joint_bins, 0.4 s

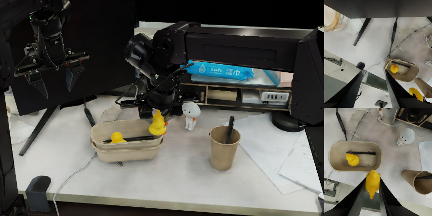R joints 55 116 107 -62 16 38, 308 55 143, 37 10 -92, 24 -97 -1, 25. L joints -2 102 101 -82 -4 -38, 357 299 187, 9 5 -99, 58 -82 1, 53. Camera -342 14 610, 83 4 -55, 5 -100 0

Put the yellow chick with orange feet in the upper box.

125 168 187 110 127 125 0 128 128 128 128 128 128 159
